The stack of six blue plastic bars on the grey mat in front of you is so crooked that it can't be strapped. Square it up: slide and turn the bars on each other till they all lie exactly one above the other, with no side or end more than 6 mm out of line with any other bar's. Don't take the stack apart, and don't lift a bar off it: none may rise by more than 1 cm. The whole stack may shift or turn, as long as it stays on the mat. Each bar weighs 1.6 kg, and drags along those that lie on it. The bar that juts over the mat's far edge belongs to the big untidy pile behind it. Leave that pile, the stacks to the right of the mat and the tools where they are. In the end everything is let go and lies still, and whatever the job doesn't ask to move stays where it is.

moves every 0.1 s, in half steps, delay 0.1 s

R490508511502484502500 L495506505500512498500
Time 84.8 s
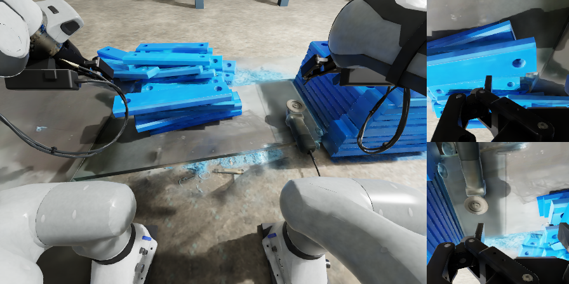C550 R580577366500588547400500500087e568531218 L418577364500588547400500500088e430533214

R481514524502468502500 L490514511502524498500
R471522536503462506500 L485522518503528496500
R471522538501464504500 L487524522503528496500
R468522540503464504500 L483524524502528498500
R466524544503464504500 L481524524503528496500
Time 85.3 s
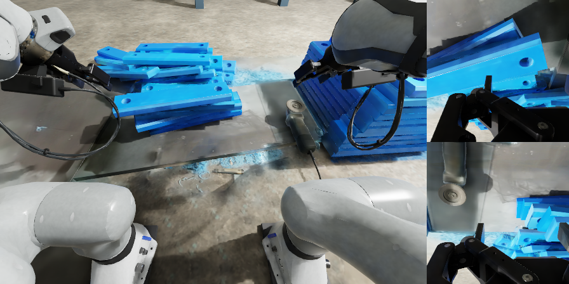C550 R573582374483587545405498468087e578526225 L415582368513587548403501524088e422530218

R461528549503462504500 L478528525503528496500
R461528551501462504500 L478530527504528497500
R461526551501464504500 L476530529504528499500
R461528553501466504500 L476530527502528498500
R475518533502480502500 L483518518500516498500
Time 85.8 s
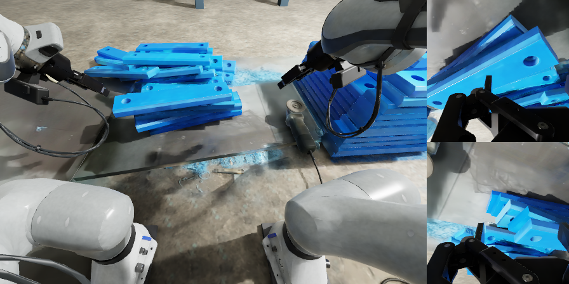C550 R563590386466586538421497439087e590518242 L409590374526585545412502548088e411526226

R475518535502480502500 L485518520500516498500
R469522538504470503500 L483524520502522498500
R471524536501476504500 L481524520501516496500
R472522543501478504500 L485520522503516496500
R466520540501472504500 L483522522502522500500
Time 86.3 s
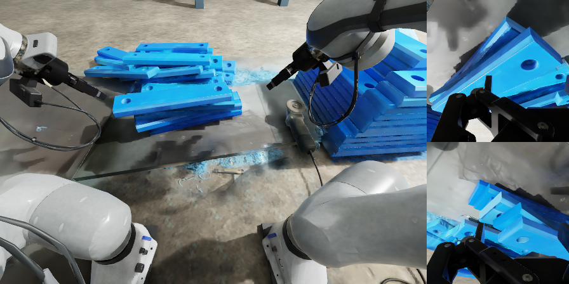C550 R555596395456584531438497422087e594512261 L405596379535584541422502562088e401522236

R473520537499478504500 L482524518500518498500
R472524543502478500500 L485522524500518498500
R466522540504470503500 L483524522502522498500
R475522535499478504500 L482524518501516496500
R474522543500478502500 L483520520501518496500
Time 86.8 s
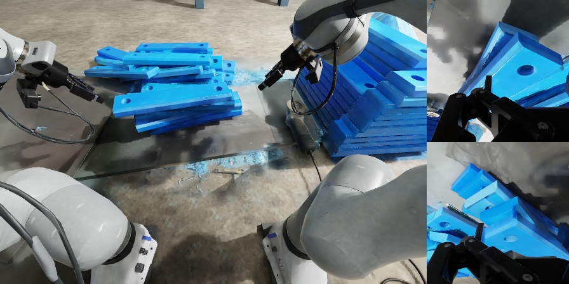C550 R548602405450584522455496411087e592510276 L400602383542583536432502573088e395521245

R464522542503468504500 L483524522502524498500
R475520533501478504500 L482522518500516498500
R475518539500478502500 L485520520500516498500
R474526529499472504500 L483522518502524498500
R481516534502478502500 L482520516503516496500
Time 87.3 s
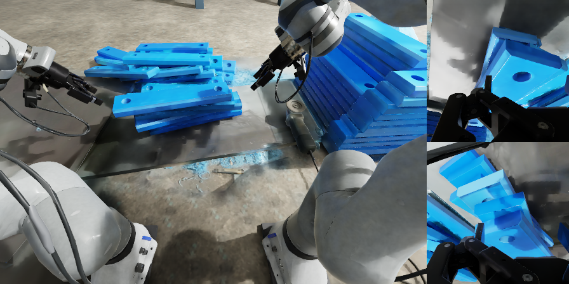C550 R541608412443581509477495403087e577509293 L397607387549582529447501585088e389521254

R477506535504482499500 L487516519501516496500
R482508518501484504500 L493508507500512500500
R489514525501478506500 L486514512500514498500
R483512522502482502500 L492510511502512500500
R481510524502482502500 L489516511500516498500
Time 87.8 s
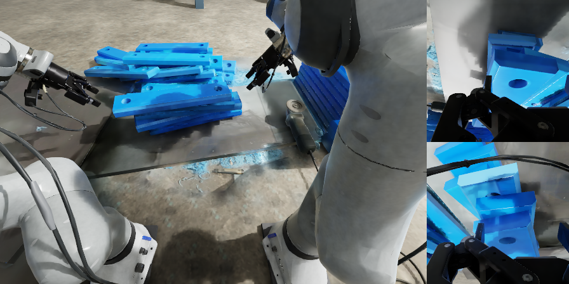C550 R536611419442581502494498400087e548514308 L394610391554581524458501591088e383523262

R483510520502480502500 L489514511500516500500
R485512520500480502500 L489512511500516498500
R489510519500484502500 L493508507500512498500
R490506515502486502500 L493508505500510498500
R492504511502486502500 L493508505502510500500
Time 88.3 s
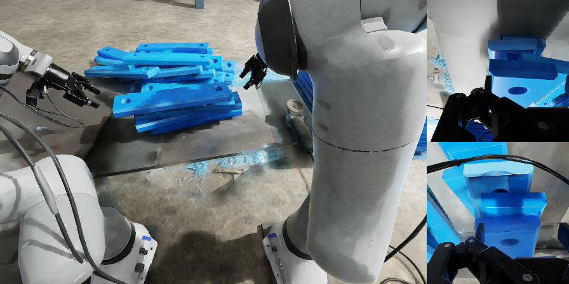C550 R533613423441581493510499401087e543520318 L392613393557580518469501595088e379525268

R490506511500486502500 L495506505502510500500
R490508511500486502500 L493506505500510498500
R492506513500486502500 L493506505500512498500
R495504509500490500500 L495506505500508500500
R497500506 L497502504
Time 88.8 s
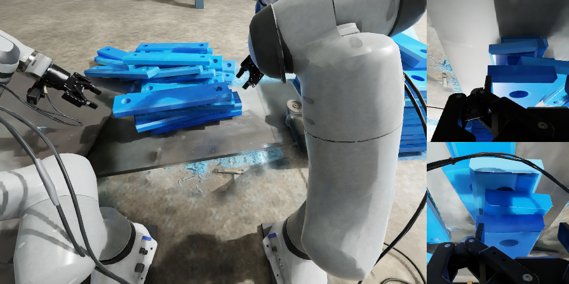C550 R531615425442580487522500402087e542524323 L391614394559580514478500598088e376528271

hold
hold
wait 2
R479518507496494514500 L517520492504494488500
R457538517493488525500 L536538485507488475500
R473536523495492520500 L530534488507490479500
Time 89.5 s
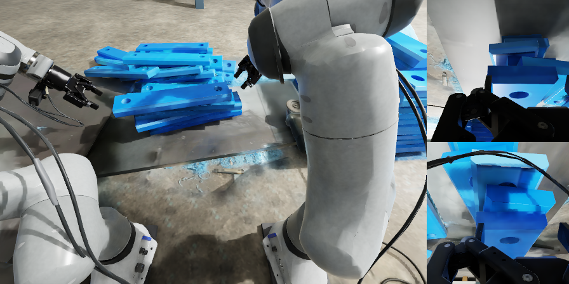C550 R526618426435574482526499404087e542528327 L394618393564575517474500597088e374530270

R475530523496492516500 L524528489506492483500
R457512519495490520500 L529524492506490483500
R458524513494482515500 L543526498506480483500
R471530506497476510500 L534520503506474489500
R475502493499480504500 L524502513502480498500
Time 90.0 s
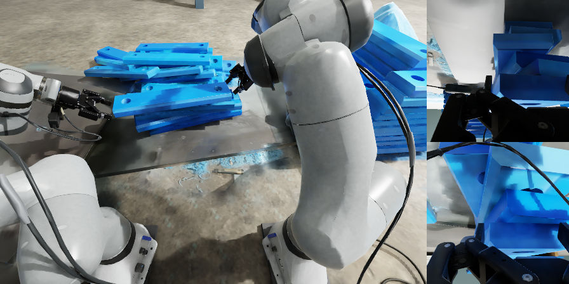C550 R518625429430564470539500408087e544538339 L401625391571564530460500592088e369537263

R486496486500488500500 L521498521500490502500
R500502484 L513500522
R500504486 L511498522
R507500493502504500500 L507500525500504498500
R511500493500506500500 L510502530500508498500
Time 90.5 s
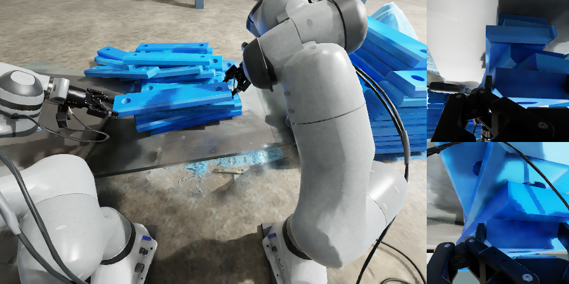C550 R517625426431564467543500410087e544539339 L405624395569565533457500590088e369537266

R519500492500512500500 L512500548500512498500
R519502492500514500500 L513500554502514498500
R513502494502510500500 L511500542500510498500
R507502493502508500500 L508502531500508498500
R505502495500508500500 L504502527500508500500
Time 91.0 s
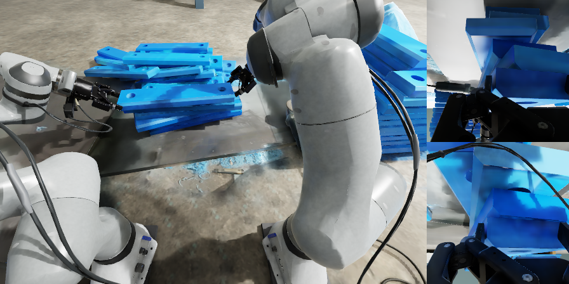C550 R521625425428564474535500406087e544535336 L407624405572564526466500594088e365539276

R507502495500508500500 L506502533500508500500
R507502495 L507502525
R503502496500502500500 L504500517500504498500
R501502496500504500500 L503500510
L502500512
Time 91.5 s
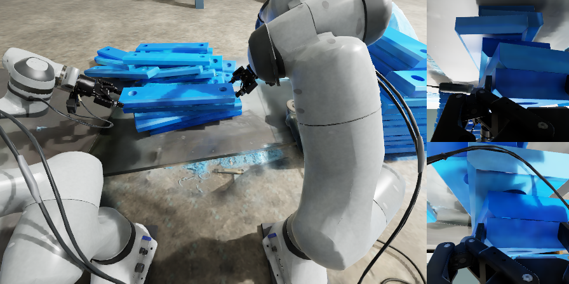C550 R522625424427564477530500405087e545533334 L407624409573564522470501595088e365541281

L505502511
R502502502 L500502502
R503502504 L494502497
R505502509 L491502495
R507500511 L487502490
